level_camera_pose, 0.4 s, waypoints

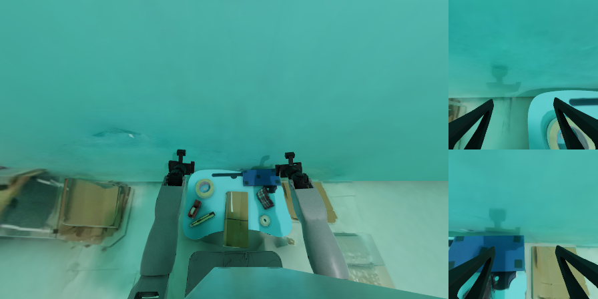R 357 723 429, 9 62 78, 99 -15 1, 90. L -237 711 439, -10 61 79, 99 14 1, 89. Base. Camera 932, 0 80 60, 100 0 0
R589681357509562578599485501090 L441678360490561579599514501089 B500500500

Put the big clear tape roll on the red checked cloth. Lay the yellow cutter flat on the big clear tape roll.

R586682357507563577599485504055 L443678358495562578599514495046
